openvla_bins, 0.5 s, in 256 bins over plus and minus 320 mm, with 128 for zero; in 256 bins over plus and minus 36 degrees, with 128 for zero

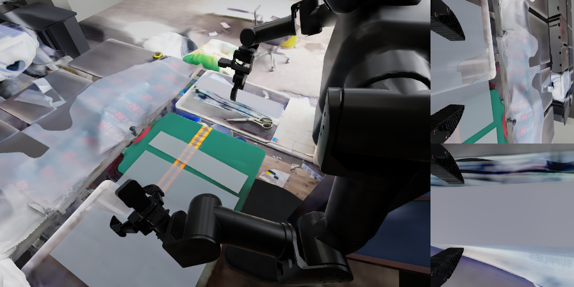R 123 -270 1204, -6 59 81, 44 -71 55, 104. L -266 185 655, -67 -4 74, 60 -63 50, 105. Camera 799, 1 -61 -79

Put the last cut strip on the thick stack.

128 125 123 128 128 129 255 128 128 128 128 128 128 255
